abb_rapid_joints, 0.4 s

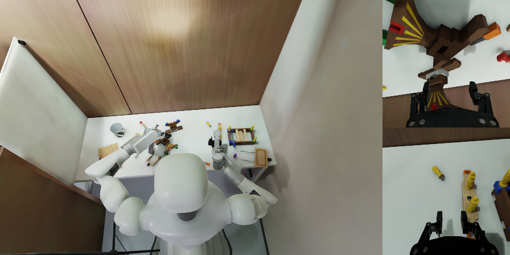R joints 13 40 -38 -114 63 26 -56, 513 -206 66, 86 -8 -50, -9 -100 0, 30. L joints -77 40 88 -84 74 -48 -30, 578 138 84, 48 -23 -84, 44 90 0, 63. Camera -136 -29 1298, 52 -2 -85, -7 -100 -3
T_ROB_R: MoveAbsJ [12.9,39.5,-37.7,-113.7,62.5,26.2,-56.1], vmax, fine, tool0;
T_ROB_R: g_MoveTo 30.4;
T_ROB_L: MoveAbsJ [-77.0,39.8,87.5,-84.3,73.9,-48.5,-30.3], vmax, fine, tool0;
T_ROB_L: g_MoveTo 63.2;

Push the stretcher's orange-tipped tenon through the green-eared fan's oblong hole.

T_ROB_R: MoveAbsJ [8.8,43.6,-33.3,-114.4,63.8,24.2,-54.2], vmax, fine, tool0;
T_ROB_R: g_MoveTo 30.5;
T_ROB_L: MoveAbsJ [-74.3,38.1,85.2,-89.1,58.8,-39.5,-53.5], vmax, fine, tool0;
T_ROB_L: g_MoveTo 63.9;
